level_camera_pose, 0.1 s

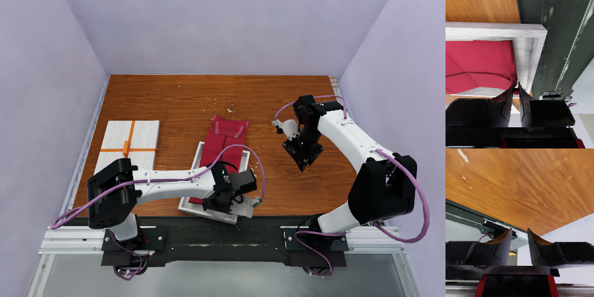R 293 723 348, 0 100 -2, 79 1 61, 36. L -30 786 228, 2 100 4, -23 4 -97, 12. Camera 844, 1 87 49, 100 -2 0
R573681337500600498579501561036 L493696307502600504477504403012

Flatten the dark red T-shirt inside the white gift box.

L491699305498600500479500402000
